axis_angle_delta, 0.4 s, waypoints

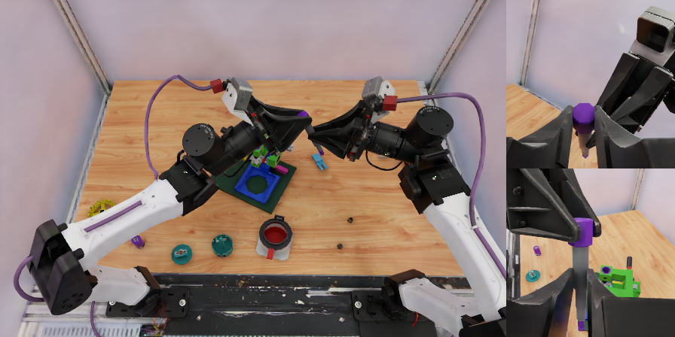R 248 -85 396, 32 95 5, 95 -32 0, 15. L 258 -53 433, 48 -81 33, -87 -38 33, 21. Camera -172 22 954, 52 2 -86, 1 -100 -2

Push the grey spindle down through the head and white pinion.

right position: 0.1 -0.1 0.0; rotation: 0.22 0.80 -0.56 0.2; gripper: 2.8
left position: -0.1 0.0 -0.2; rotation: 0.59 0.66 -0.46 0.8; gripper: 0.7
